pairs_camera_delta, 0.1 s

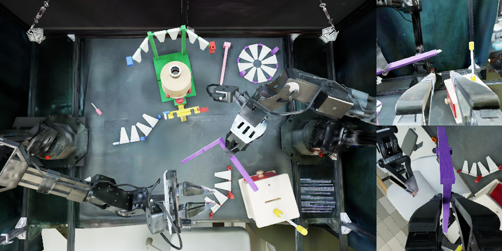R 102 65 544, -41 65 64, 56 -38 74, 10. L 57 181 544, 99 -8 -10, 8 100 4, 21. Camera 857, 2 -9 -100

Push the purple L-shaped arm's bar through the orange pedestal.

R: position x=+6 y=-4 z=+5 rotation rx=-3.5 ry=+3.8 rz=+2.6 grip=-10 | L: position x=+10 y=+6 z=-12 rotation rx=+0.4 ry=-1.1 rz=+5.1 grip=+1
